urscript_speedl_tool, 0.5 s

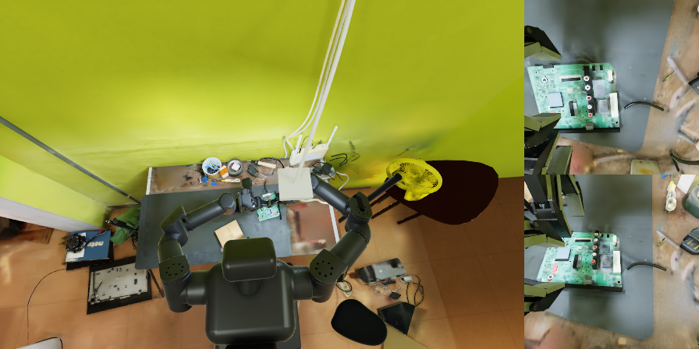R 85 1275 383, -41 91 -8, 89 42 19, 49. L -2 1289 367, 33 94 7, 92 -34 19, 70. Camera 1352, 1 92 40, 100 -1 0

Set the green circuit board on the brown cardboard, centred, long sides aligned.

speedl(in_tool([0.003, 0.006, -0.003, 0.00, 0.00, 0.01]), a=5) # right
rq_move(137) # right
speedl(in_tool([0.004, 0.005, 0.004, 0.00, 0.00, 0.00]), a=5) # left
rq_move(88) # left
